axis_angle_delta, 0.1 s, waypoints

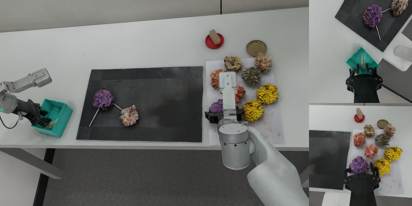R 531 -214 31, 67 8 -74, 12 -99 0, 69. L 494 355 58, 15 -20 -97, -79 -61 1, 26. Camera 155 -205 853, 43 22 -88, 10 -98 -19

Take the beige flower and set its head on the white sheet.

right position: -1.6 0.0 4.6; rotation: -0.23 -0.71 -0.66 0.2; gripper: 7.0
left position: 0.1 -0.1 4.5; rotation: 0.45 -0.89 -0.07 0.2; gripper: 2.8
